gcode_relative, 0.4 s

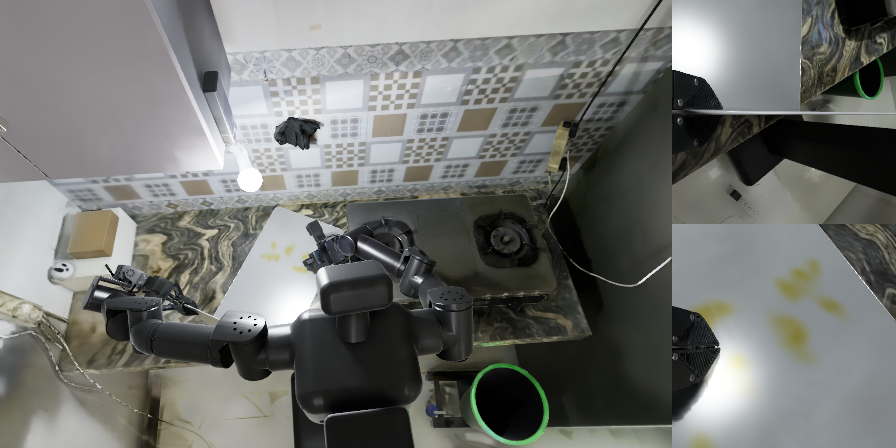R 436 127 22, 18 47 -86, 51 -80 -33, 0. L 219 496 222, -33 -60 -73, -88 48 1, 3. Camera -180 41 1501, 47 -3 -88, -10 -100 -2

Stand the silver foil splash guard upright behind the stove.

T1 G91 G1 X0.5 Y-1.1 Z10.8 A0.1 B-0.7 C0.1 S0.0
T2 G91 G1 X1.8 Y-1.1 Z0.3 A-0.2 B-0.3 C0.0 S0.0
